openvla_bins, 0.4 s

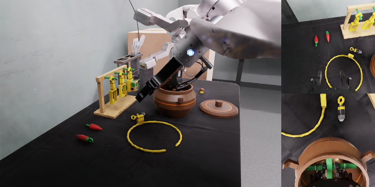R 125 12 769, -5 94 32, -51 -30 81, 23. L 16 -1 528, -55 57 60, 53 -32 79, 49. Camera 364, -2 -93 -37

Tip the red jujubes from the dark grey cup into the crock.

128 126 128 128 128 130 92 128 128 128 128 128 128 178
